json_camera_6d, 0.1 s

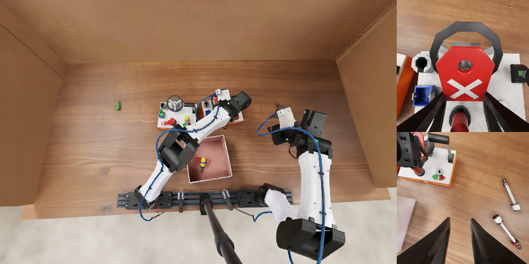R 310 -15 755, -18 -26 95, 95 -29 10, 30. L 112 -114 900, -8 -25 96, 98 -20 3, 50. Camera 899, 0 -31 -95
{"right": {"position": [0.310, -0.015, 0.755], "rotation": [-0.254, -0.920, -0.299, 0.951, -0.294, 0.097], "gripper": 0.030}, "left": {"position": [0.112, -0.114, 0.900], "rotation": [-0.182, -0.948, -0.262, 0.980, -0.197, 0.032], "gripper": 0.050}}

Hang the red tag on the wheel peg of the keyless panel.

{"right": {"position": [0.310, -0.015, 0.755], "rotation": [-0.254, -0.919, -0.300, 0.950, -0.295, 0.099], "gripper": 0.030}, "left": {"position": [0.112, -0.109, 0.909], "rotation": [-0.162, -0.955, -0.247, 0.983, -0.178, 0.045], "gripper": 0.008}}
